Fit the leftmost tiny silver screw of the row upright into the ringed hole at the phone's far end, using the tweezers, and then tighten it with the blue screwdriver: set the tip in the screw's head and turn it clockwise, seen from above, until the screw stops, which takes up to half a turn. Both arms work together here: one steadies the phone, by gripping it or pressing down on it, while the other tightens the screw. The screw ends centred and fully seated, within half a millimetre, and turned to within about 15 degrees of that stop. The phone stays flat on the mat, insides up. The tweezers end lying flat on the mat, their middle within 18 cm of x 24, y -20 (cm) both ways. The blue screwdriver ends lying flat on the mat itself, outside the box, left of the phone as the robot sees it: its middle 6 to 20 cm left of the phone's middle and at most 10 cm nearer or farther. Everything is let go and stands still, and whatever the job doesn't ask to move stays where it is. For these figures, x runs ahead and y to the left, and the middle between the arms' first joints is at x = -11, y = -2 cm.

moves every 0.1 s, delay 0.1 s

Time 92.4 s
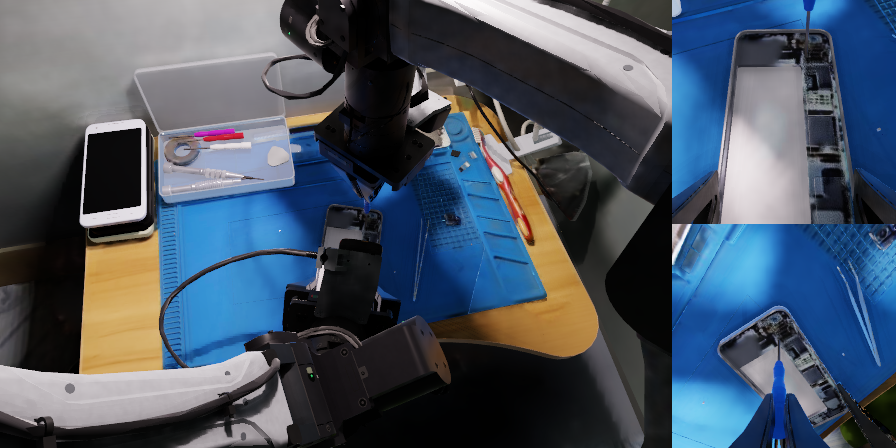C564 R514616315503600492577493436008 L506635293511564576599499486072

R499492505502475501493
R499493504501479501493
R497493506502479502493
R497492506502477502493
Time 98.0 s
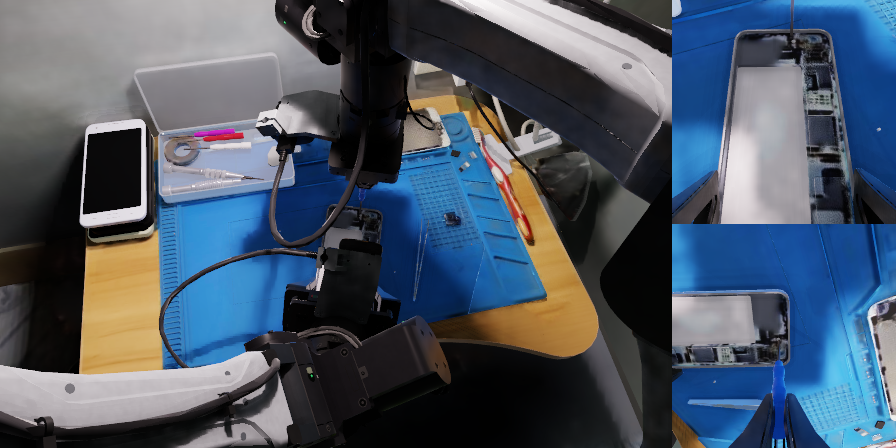C564 R512616322502600498517502598008 L506635293511564576599499486072

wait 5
R500502500500500499493
R500504500499500499493
R500504500
R500504500
R500504500
R500504500
R500504500
R500504500
R500504500
R500504500
R500504500
R500504500
R500504500
R500503500
hold
hold
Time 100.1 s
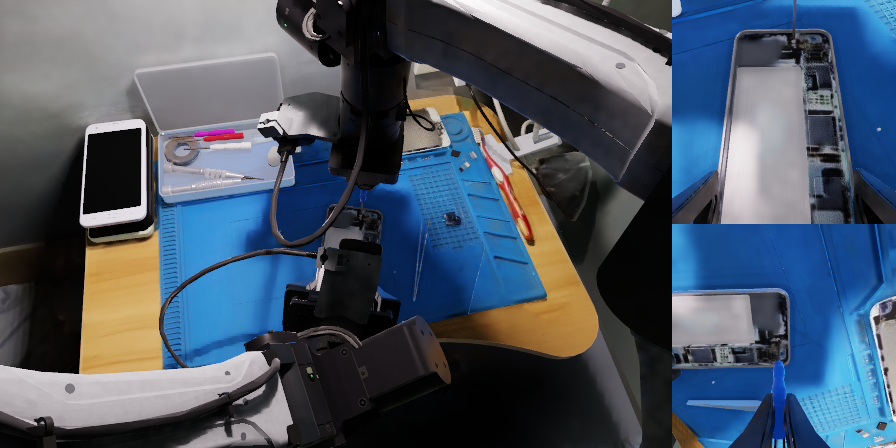C564 R512617322503600497518503598008 L506635293511564576599499486072

hold
hold
R500500499
R500501498
R500501498
R500501498
R500501499
R500502498
R500501498
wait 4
R501501500500508499506
R500501500500517499500
R500501500500524499500
R500501500500528499500
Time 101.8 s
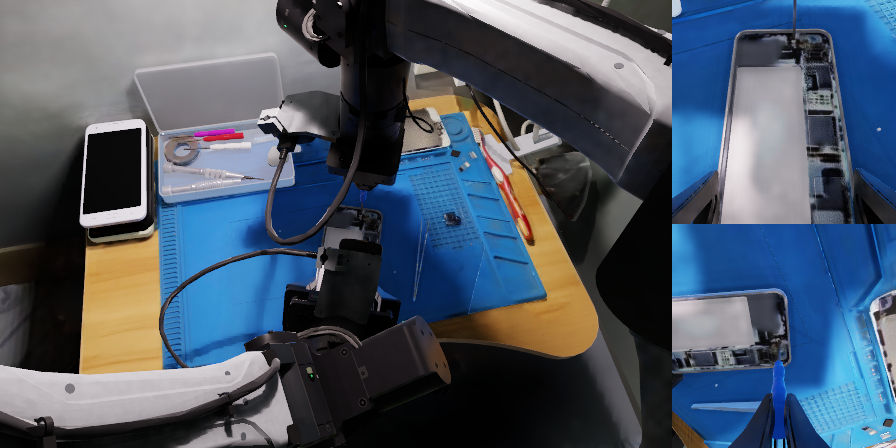C564 R512617322503600497525502597008 L506635293511564576599499486072

R500501500500530499500
R500502500500531499500
R500502500500531499500
R500502500501531499500
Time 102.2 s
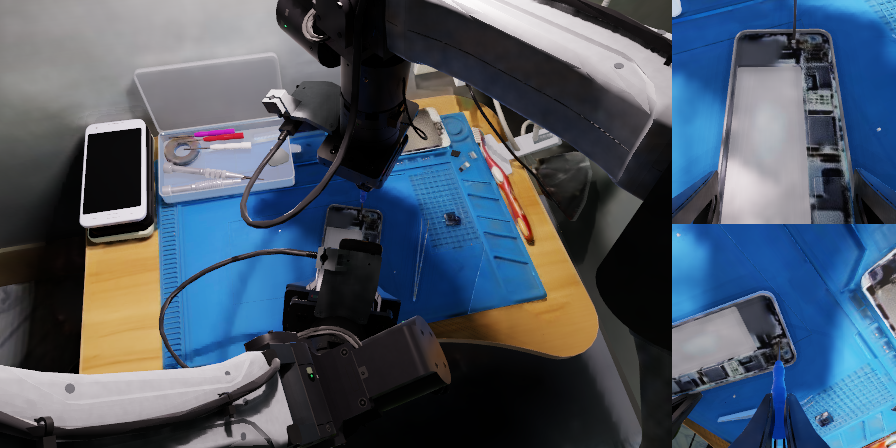C564 R513617322503600497551501586008 L506635293511564576599499486072

R500502500501531499500
R500502500500531499500
R500502500500532499500
R500502500500532499500
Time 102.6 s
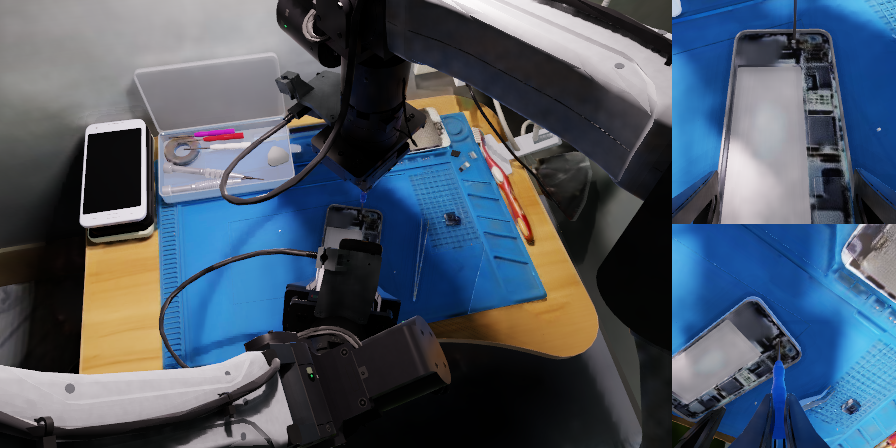C564 R513617321503600497573500568008 L506635293511564576599499486072

R500502500500532499500
R500502500500532499500
R500502500500523500500
R500502500500515500500
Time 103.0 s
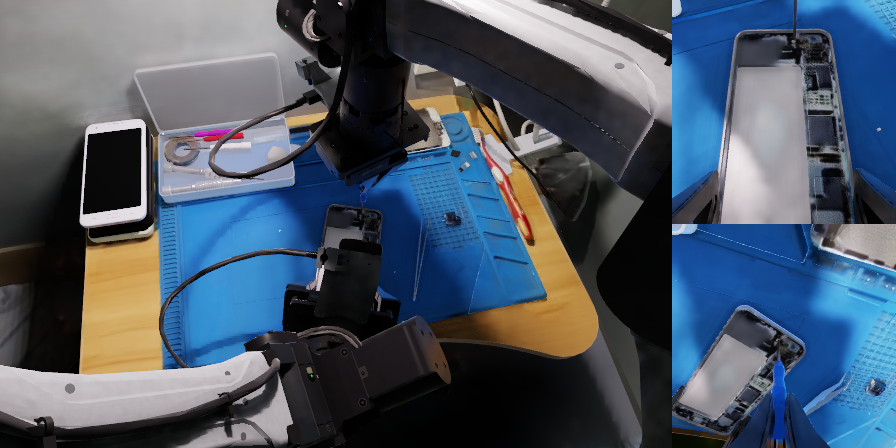C564 R514617321503600497589499545008 L506635293511564576599499486072

R500502500500508500500
R499502499500504500500
R500502499
R500502500
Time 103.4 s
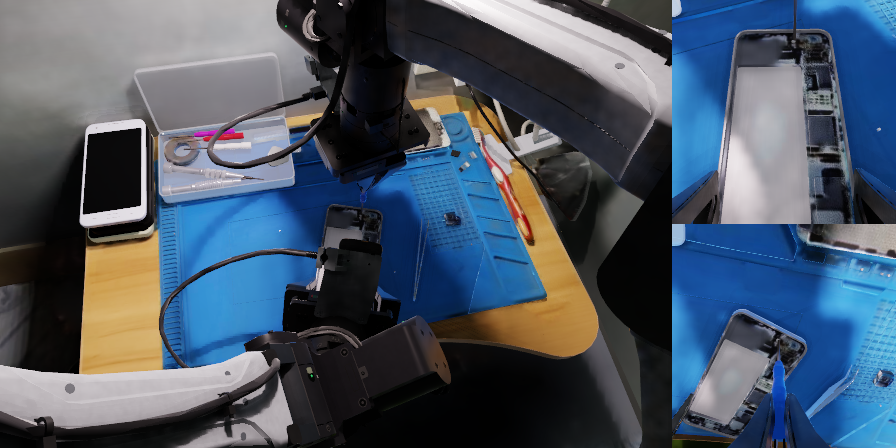C564 R514617320503600497593499537008 L506635293511564576599499486072

hold
hold
hold
hold
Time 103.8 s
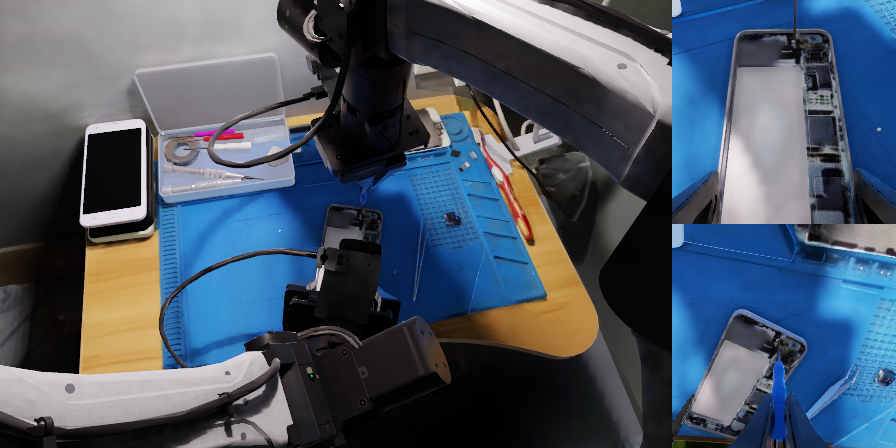C564 R514617320503600497593499536008 L506635293511564576599499486072

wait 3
R499502499500509500500
R499502499500517499500
R499502499500524499500
R499502500500527499500
R500502500500529499500
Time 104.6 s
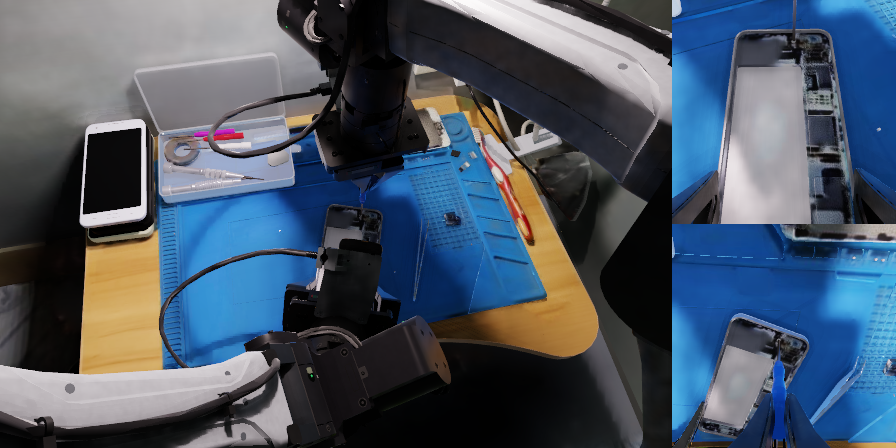C564 R514617320502600497598499522008 L506635293511564576599499486072

R500502500500530499500
R500502500500531499500
R500502500500531499500
R500502500500531499500
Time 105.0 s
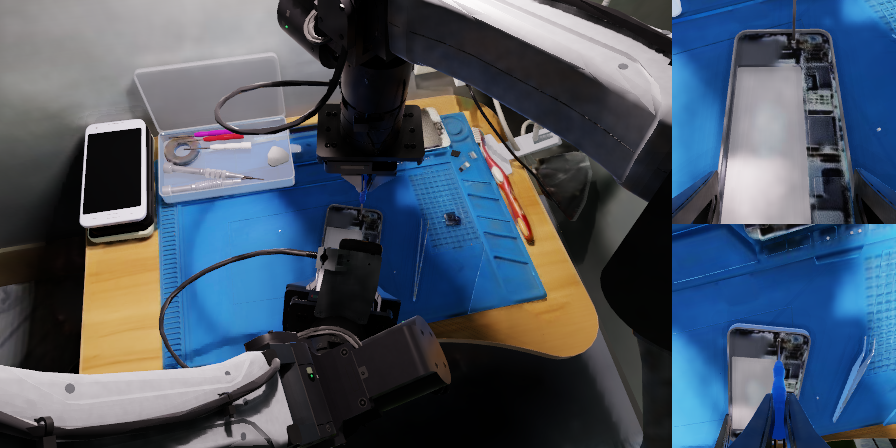C564 R514617319502600497600498494008 L506635293511564576599499486072

R500502500500531498500
R500501499500531498500
R500501499500531498500
R500501499500531498500
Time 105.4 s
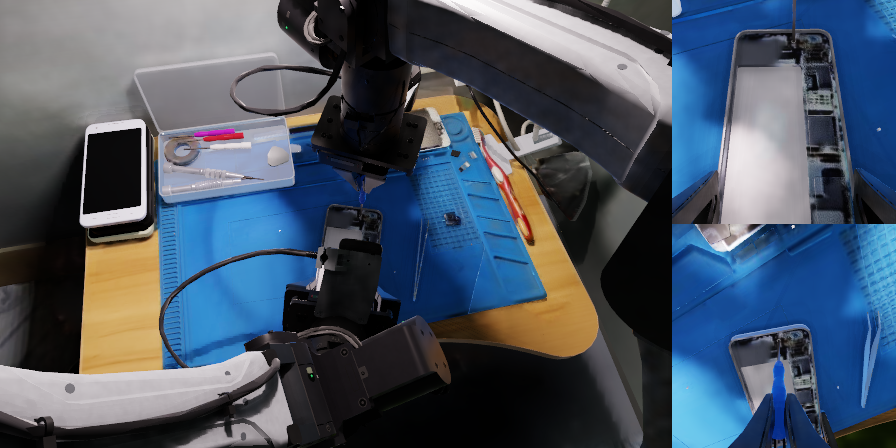C564 R513617319502600497592497462008 L506635293511564576599499486072

R500501499500531498500
R500501499500523499500
R501501499500515499500
R500501499500508499500
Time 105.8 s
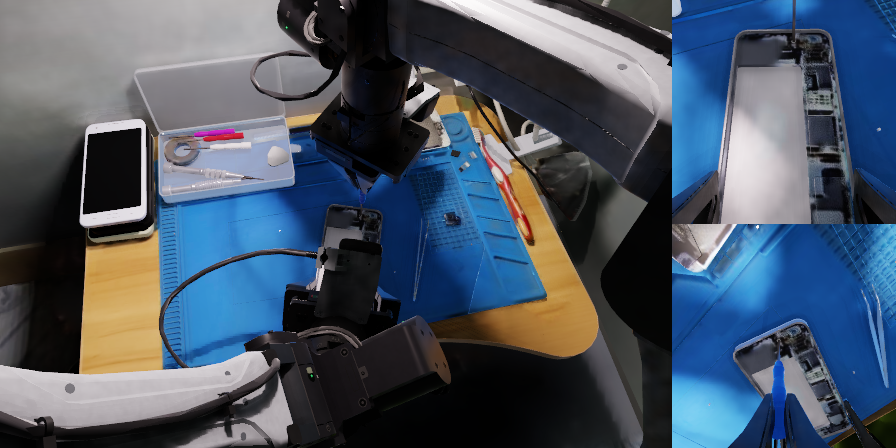C564 R513617318502600496582496442008 L506635293511564576599499486072

R501501499500504499500
hold
hold
hold
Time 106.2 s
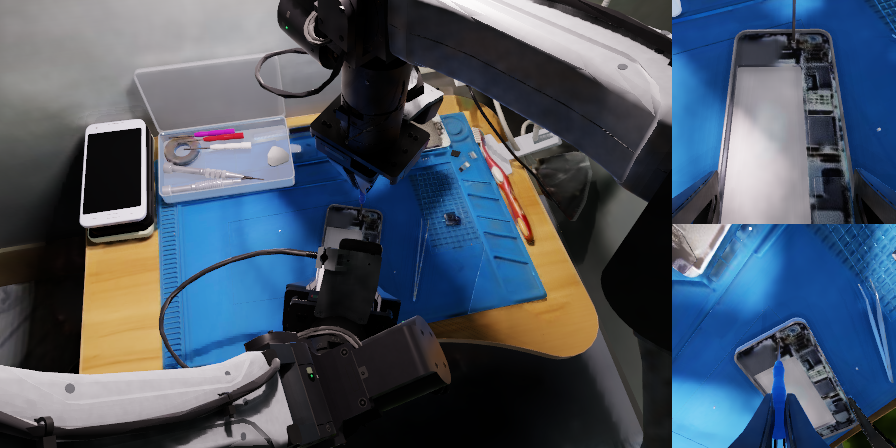C564 R513617318502600496579496439008 L506635293511564576599499486072

R501499499500502499490
R501497499
R500495499500505499493
R500493499500507499493
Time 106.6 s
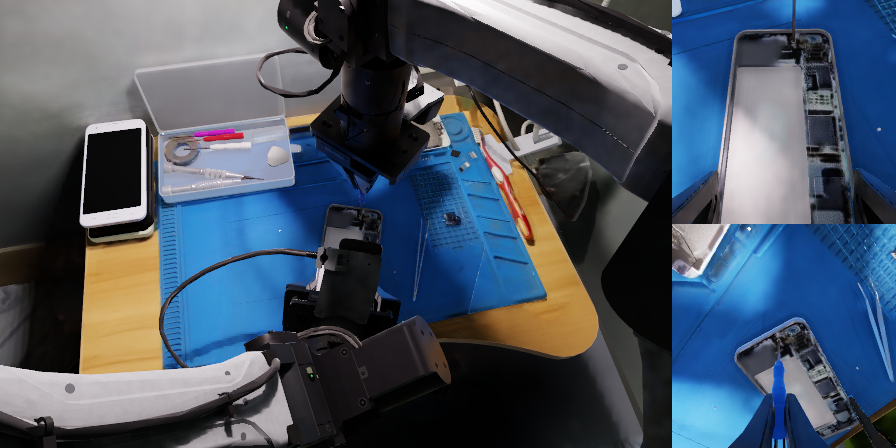C564 R513617318502600496578496438008 L506635293511564576599499486072

R500492499500512499493
R501491499500515499493
R501491499500519499493
R501490499500521498493
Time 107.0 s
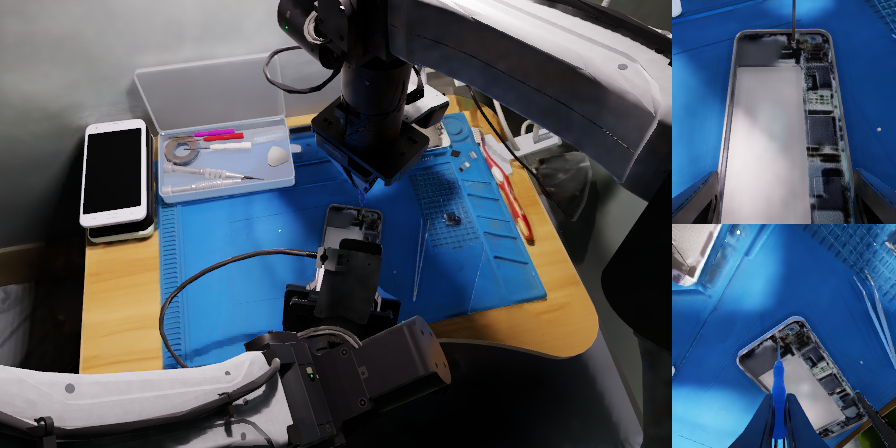C564 R513617318502600496571496430008 L506635293511564576599499486072

R501489499500522498493
R500488499500523498493
R501488499500523499493
R501487498500523499493
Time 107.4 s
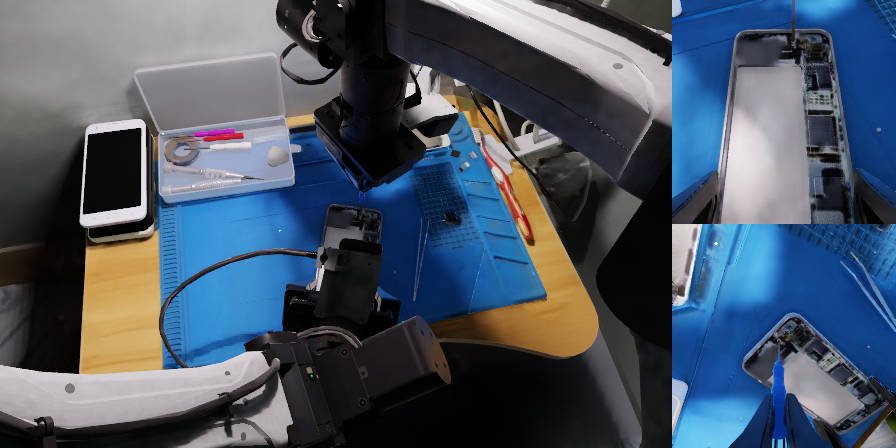C564 R512617318502600496555495417008 L506635293511564576599499486072

R501487498501523499493
R501487498501524499493
R501487498501523499493
R501487498501522499493
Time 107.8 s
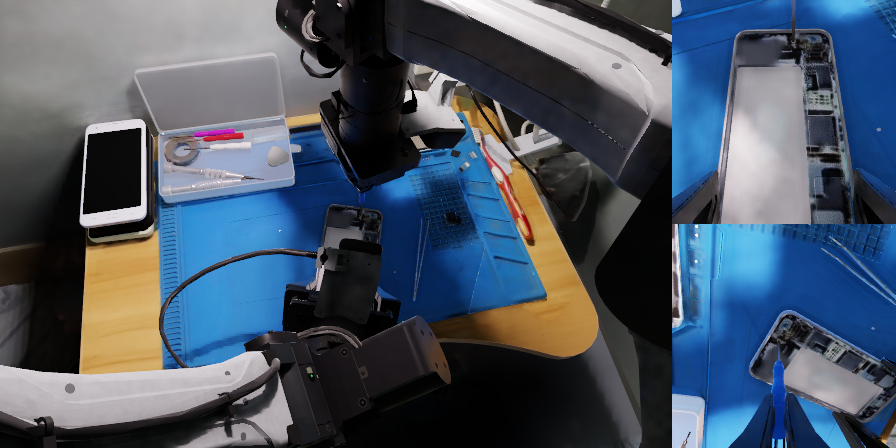C564 R512617318502600496533495406008 L506635293511564576599499486072

R501488498500516499493
R501488498500510499493
R501487498500505499493
R501488498
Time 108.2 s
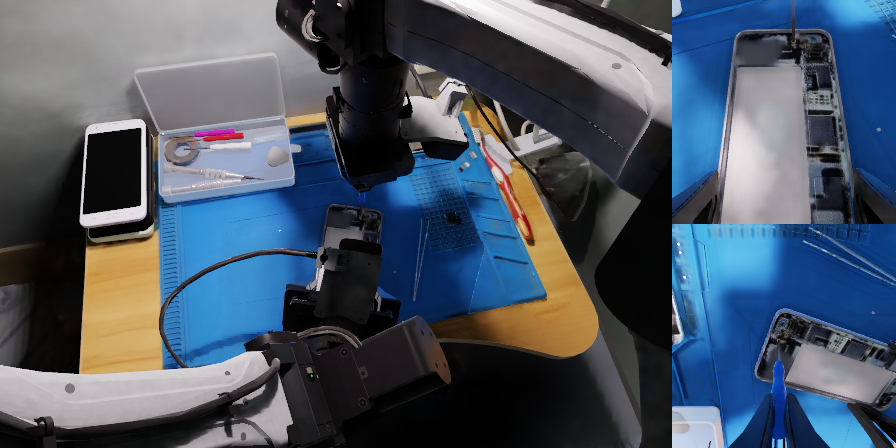C564 R512617318502600496521495402008 L506635293511564576599499486072

R501487498
R501487498
R502489498
R502493498
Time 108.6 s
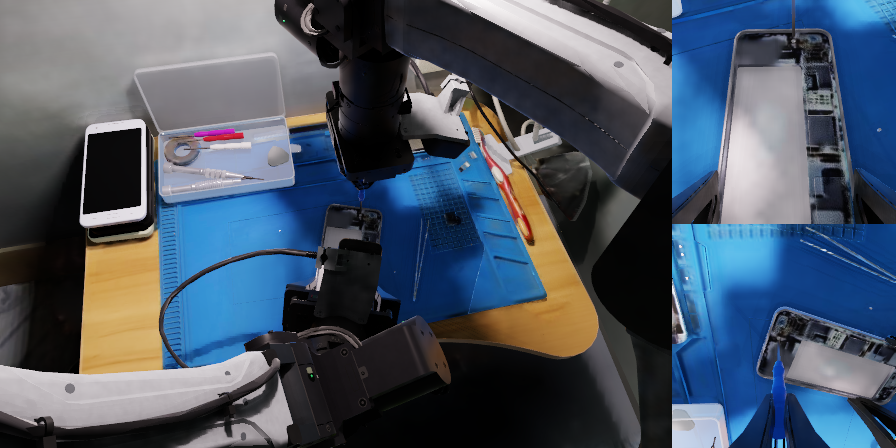C564 R511615318502600496519495402008 L506635293511564576599499486072

R501497498
R500498500
R499498501
R498498502
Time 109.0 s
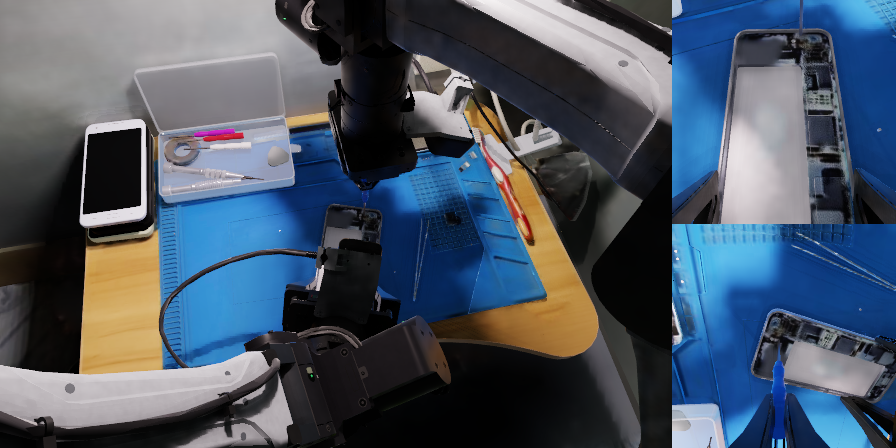C564 R512614317504600494519494402008 L506635293511564576599499486072

R499498502
R499498502
R499498502
R499498502
R499498502
R499498502
R499498502
R499498502 L500500500500500500523
R499498501 L500500500500500500523
L500499500500500500514
hold
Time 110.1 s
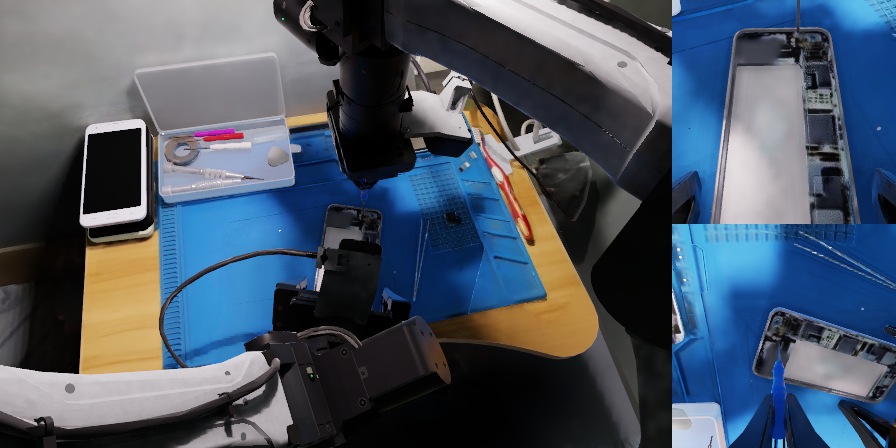C564 R512614317503600495519494402008 L506635293512564576599499486094

hold
hold
hold
hold
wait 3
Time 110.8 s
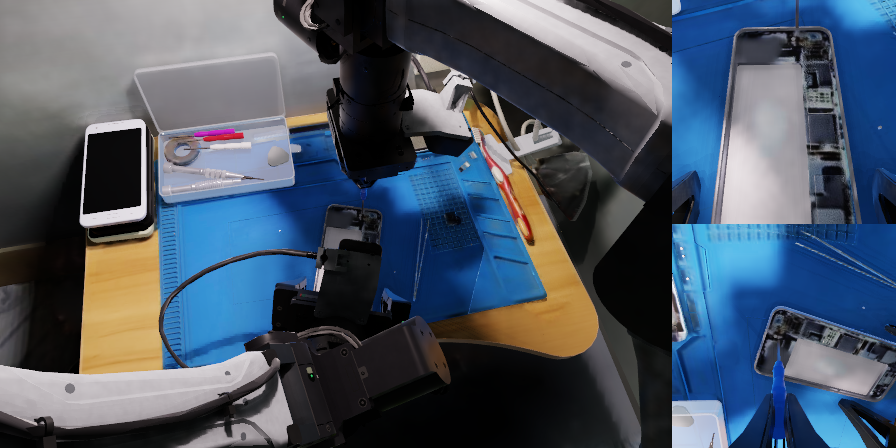C564 R512614317503600496519495402008 L506635292511565576599499486094

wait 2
R500499500501498501493 L501497500
R500498500501496501493 L501495500
R500494500503490502493 L501488500
R501492499503484502493 L500482500
R502491498505479502493 L499471496
R502490498506475502493 L500460494
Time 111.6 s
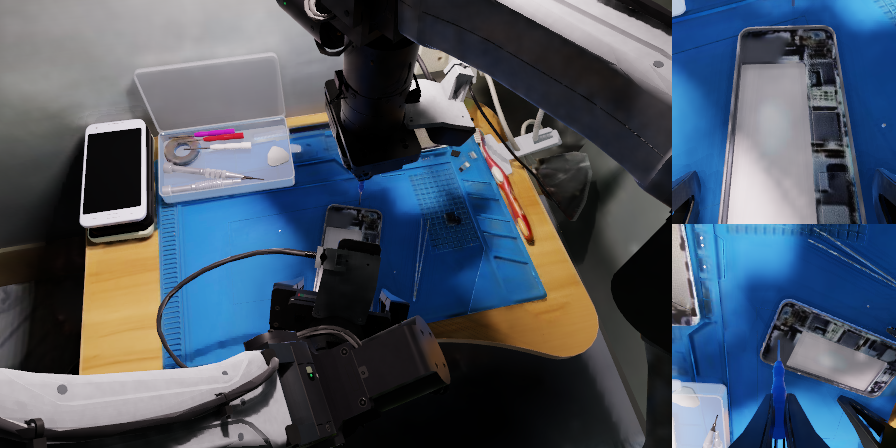C564 R511610318499600500527500404008 L504634292510565575599501486094

R500493498507473502493 L492455491
R496496499508473501493 L483455487501500498500
R496502500506479500493 L483469490
R494507500507481499493 L472480490499500502500
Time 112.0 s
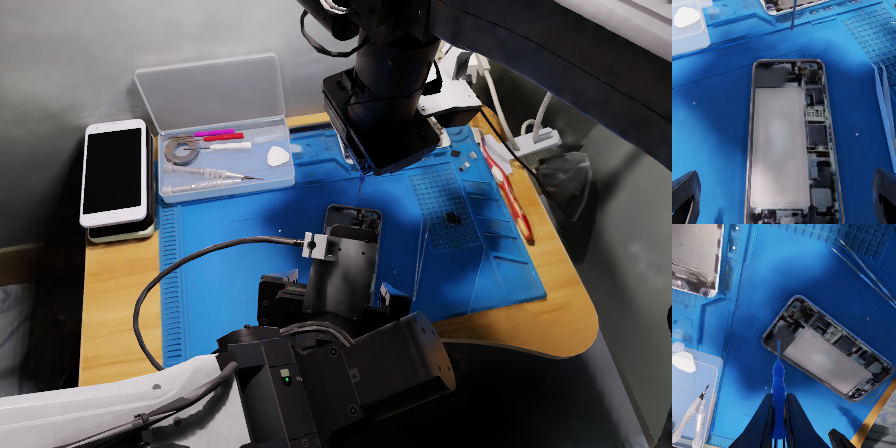C564 R512606317495600507548509413008 L503621290513564575599497485094

R494509500508482498493 L463489490499501504500
R494509499508483498493 L458490489498501504500
R491507501510483499493 L459486490
R491507502511483499493 L460486491498502501500
